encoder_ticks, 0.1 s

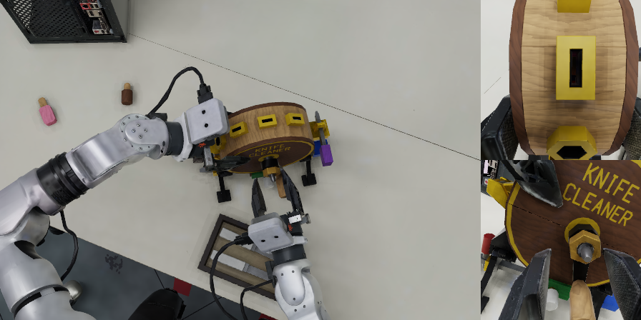R joints -22 -29 38 -20 8 14 -10, 332 2 125, 82 57 0, 52 -75 40, 39. L joints -66 65 -48 0 -66 34 -27, 369 69 155, 47 -72 -51, -84 -54 -1, 62. Camera 105 -38 942, 28 11 -95, 37 -93 0
1802,1716,2483,1824,2137,2203,1940,39,1298,2792,1496,2047,1296,2433,1742,62

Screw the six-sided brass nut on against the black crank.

1721,1637,2607,1798,1869,2319,1903,40,1298,2792,1496,2047,1296,2433,1742,22
